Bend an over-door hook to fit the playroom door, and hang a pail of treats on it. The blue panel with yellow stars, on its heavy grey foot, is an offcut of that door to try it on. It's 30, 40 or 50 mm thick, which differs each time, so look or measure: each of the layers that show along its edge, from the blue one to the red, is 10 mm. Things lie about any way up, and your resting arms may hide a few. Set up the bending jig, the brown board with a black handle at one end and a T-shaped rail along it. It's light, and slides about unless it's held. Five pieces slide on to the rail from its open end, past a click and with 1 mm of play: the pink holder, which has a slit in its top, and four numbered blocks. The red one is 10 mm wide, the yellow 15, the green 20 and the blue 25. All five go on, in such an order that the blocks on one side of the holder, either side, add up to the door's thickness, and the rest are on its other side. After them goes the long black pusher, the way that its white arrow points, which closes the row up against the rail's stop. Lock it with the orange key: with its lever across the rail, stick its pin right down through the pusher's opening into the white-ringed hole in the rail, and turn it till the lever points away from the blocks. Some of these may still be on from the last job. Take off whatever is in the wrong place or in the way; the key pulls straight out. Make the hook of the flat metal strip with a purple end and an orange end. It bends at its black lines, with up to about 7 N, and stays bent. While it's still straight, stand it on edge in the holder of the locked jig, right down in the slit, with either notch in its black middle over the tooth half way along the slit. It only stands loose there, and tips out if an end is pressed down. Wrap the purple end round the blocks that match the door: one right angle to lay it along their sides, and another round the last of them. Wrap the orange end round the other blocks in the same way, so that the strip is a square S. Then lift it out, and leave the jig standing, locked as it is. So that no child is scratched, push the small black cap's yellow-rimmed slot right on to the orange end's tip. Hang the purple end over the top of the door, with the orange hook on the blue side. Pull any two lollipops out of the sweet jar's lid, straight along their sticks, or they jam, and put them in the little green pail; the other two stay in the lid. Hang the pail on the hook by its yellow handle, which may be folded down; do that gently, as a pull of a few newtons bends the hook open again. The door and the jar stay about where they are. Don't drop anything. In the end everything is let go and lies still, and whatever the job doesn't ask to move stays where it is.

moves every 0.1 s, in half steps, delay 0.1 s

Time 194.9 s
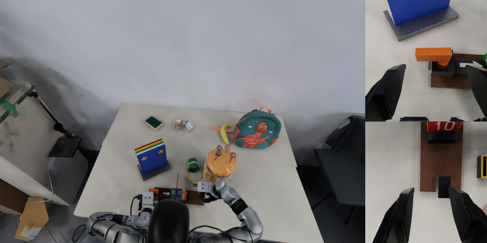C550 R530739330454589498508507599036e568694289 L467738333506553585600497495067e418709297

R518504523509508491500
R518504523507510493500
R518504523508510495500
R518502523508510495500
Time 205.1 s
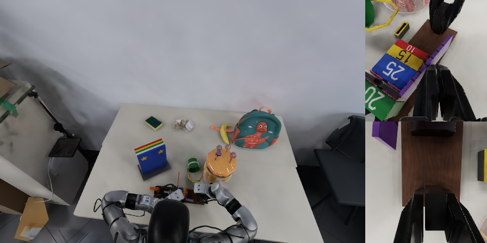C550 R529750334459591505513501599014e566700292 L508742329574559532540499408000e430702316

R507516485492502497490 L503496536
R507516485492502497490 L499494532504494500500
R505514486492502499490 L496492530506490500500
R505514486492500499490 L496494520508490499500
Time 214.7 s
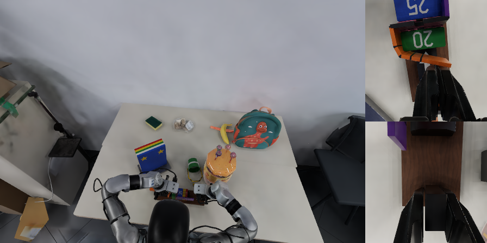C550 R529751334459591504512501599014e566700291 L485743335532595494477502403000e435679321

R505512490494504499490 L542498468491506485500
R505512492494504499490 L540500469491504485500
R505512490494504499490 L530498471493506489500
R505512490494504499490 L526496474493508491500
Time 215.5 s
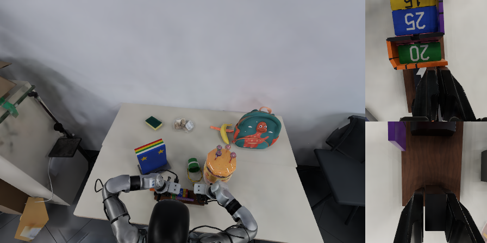C550 R529751334459591504512501599014e566700291 L488743334536593493479501402000e435681321

R505512492494504499490 L506498479493510493500
R505512492494504499490 L501500484496508494500
R505512490494504499490 L497500486496506494500
R505512490494504499490 L491502491496504496500
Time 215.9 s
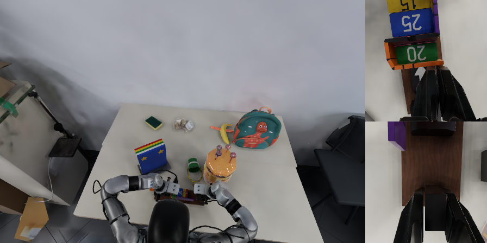C550 R529751334459591504512501599014e566700291 L488742333539592491476501403000e434681320

R505512492494504499490 L491504493
R505512492494504499490 L495506492
R505512490494504499490 L499506490
R505512490494504499490 L499506490
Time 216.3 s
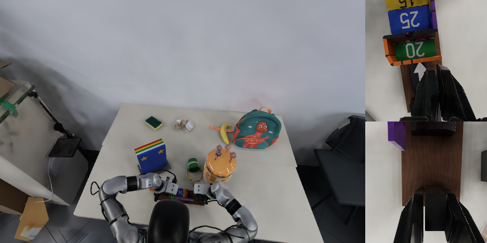C550 R529751334459591504512501599014e566700291 L487742333540591490475501403000e433680320

R505512492494502499490 L499504490
R505512492494504499490 L501504492
R505512490494504499490 L501502492
R505512490494504499490 L501502494
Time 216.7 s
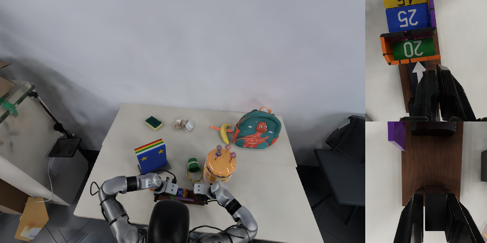C550 R529751334459591504512501599014e566700291 L486743333540591490475500403000e432681320

R505512490494504499490 L502500496
R505512490494504499490
R505512492494504499490
R502504498496502498525 L500472500
R498496504500502500525 L498444502500500498500
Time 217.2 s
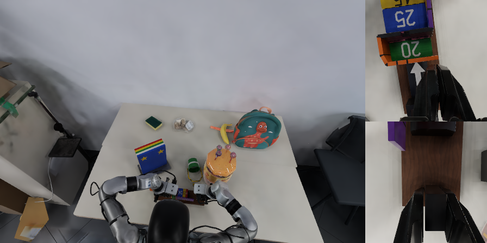C550 R529751334459591503512502599016e566700291 L486743332540591489475499403000e432680319

R500496506502502500520 L523432508497492488500
R503498512506504498500 L549440512494484480500
R503498510 L555456510494484480500
R515474507 L556490517496482480540
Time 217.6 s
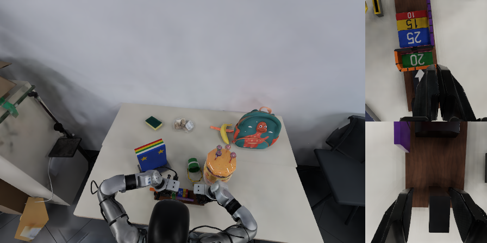C550 R529751333459591502512503599038e566700291 L491733332546588488478499402000e433678319

R527450506 L560522519496482478540
R529438508 L558536519496482478540
R522434504514500505494 L536516517501488486540
R520434496523498510494 L515500513503492494529
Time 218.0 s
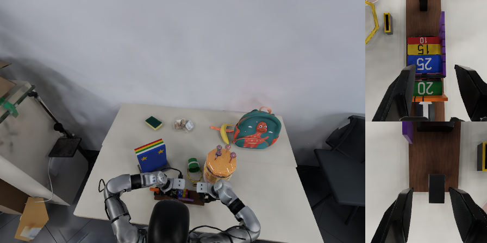C550 R532744333460592502512503599037e568695289 L500737334556582490487497401049e437682322

R513440491533496515479 L505494508502496498515
R501446494542494519482 L502496504
R490452495546492520487 L502496504
R484452499548490518495 L502496504
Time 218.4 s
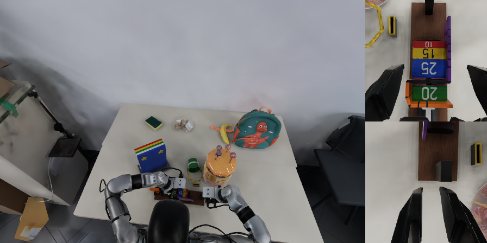C550 R536738328453587513511491599016e571688279 L501737335558581492489498401071e437683322

R464460503550490520500 L502496504
R450470506550490520500 L502496502
R434484505548492518500
R434494505541494515500
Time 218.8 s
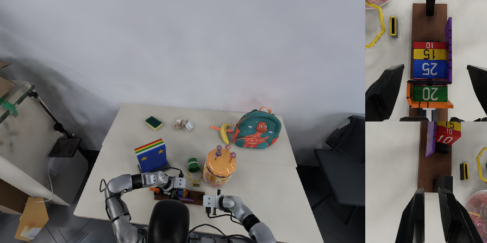C550 R529734325442574532509466594012e571680272 L501737335558581492489498401071e437683322

R446506502533496509500e507550485
R462514499522498504488e507554485
R474514500518498501488
R480510502516498499500
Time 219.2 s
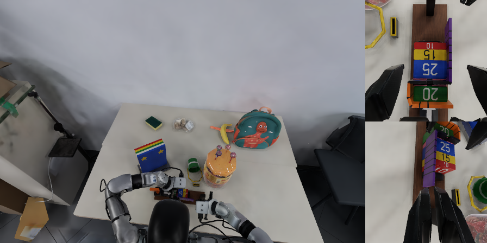C550 R520735325436564542509452588000e572687270 L501737335558581492489498401071e437683322

R482512499512500499500
R486510499510500499500
R488508499510500499500
R488508501510500501500
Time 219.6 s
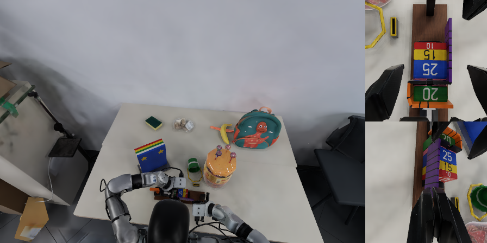C550 R517737324435562544509448585000e572691269 L501737335558581492489498401071e437683322

R486508501508500501500
R488506501508500501500
R494504500
hold
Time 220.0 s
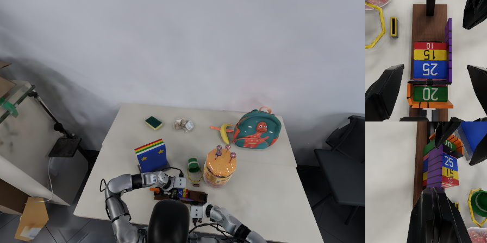C550 R514737324434559546509445583000e572694269 L501737335558581492489498401071e437683322

hold
hold
hold
L512518503
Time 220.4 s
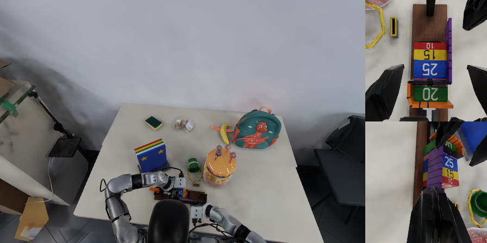C550 R514738324434558547509444582000e572694269 L501737335558581492489498401071e438683322

L524534504
L530548504
L524550504
L516536503
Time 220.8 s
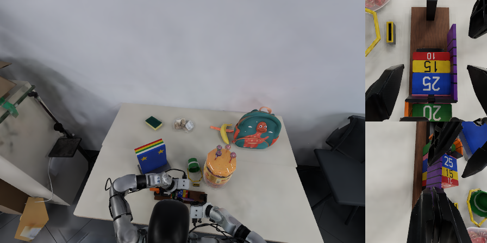C550 R514738324434558547509444582000e572694269 L506742335558581491489498401071e441686324

L506520501
L498510502
L496508498
L498508498
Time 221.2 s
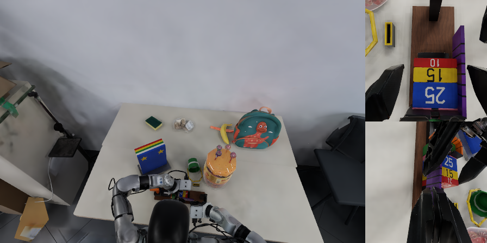C550 R514738324434558547509444582000e572694269 L508744336558581493489498401071e443689325

L496508498500502500470
L496508498500502500470
L498504498500502500481
L496504500500500500493
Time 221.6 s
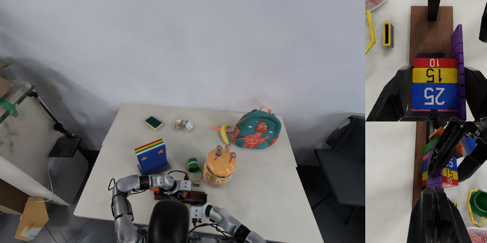C550 R514738324434558547509444582000e572694269 L508745335559580492488498401049e443689324

L496504500500500500493
L496504500500500502493
L496504502
L496504500
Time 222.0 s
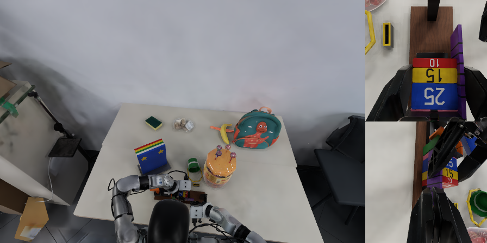C550 R514738324434558547509444582000e572694269 L508745335559580492488498401049e443689324

L492512497498498504490
L486520495497498508490
L481526494497498508490
L481526494497498508490
L479528492495498510490
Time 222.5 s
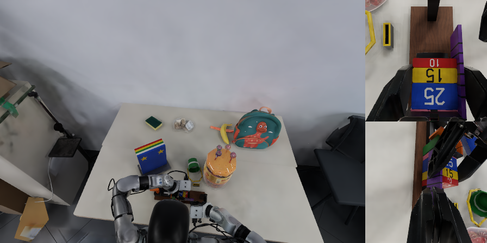C550 R514738324434558547509444582000e572694269 L508745335560580492488499401049e443689324

L477534490493496513490
L475536488493496515490
L471542486491496515490
L469546485491496517490
L469544487491496517490
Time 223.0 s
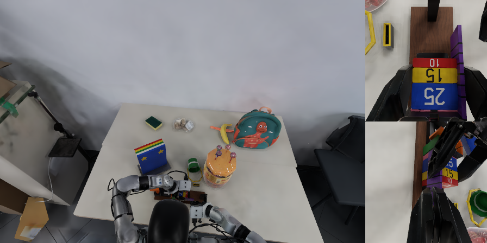C550 R514738324434558547509444582000e571694269 L508745335560580492488499401049e443689324

L469544487491496517490
L469544487491496517490
L469544487491496517490
L469544487491496517490
L469544487491496517490
L469542487491496517490
L469544487491496517490
R497510514 L469544487491496517490
R496522528498500498500 L469542487491496517490
R504518544 L469544487491496517490
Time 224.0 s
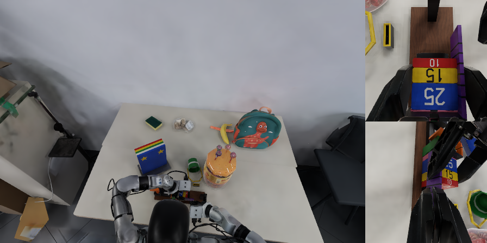C550 R513738326433558547509443582000e571696270 L508745335560580492488499401049e443689324

R516510545 L469544485491496517490
R512504543 L469544487491496517490
R506506548498508496500 L469542485489496517490
R489506541502512498500 L470542482489498517490
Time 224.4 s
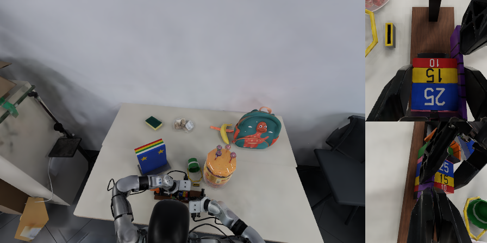C550 R511738330431558543504444583000e570700274 L508745336560580494489500401049e443689324

R500500500500500500500 L473546468485502515490
R500500500 L472544478487498517490
R512502481 L474542476487500515490
R495504490 L474542476487498515490
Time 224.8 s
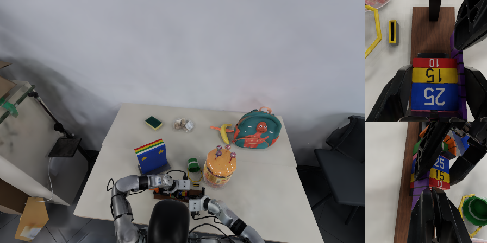C550 R512738332432558546506442582000e570701274 L507745337560580495490501401049e442689324

R497504492 L474542476487500515490
R500504494 L474542476487498517490
L474542476487498515490
L474542476487498515490
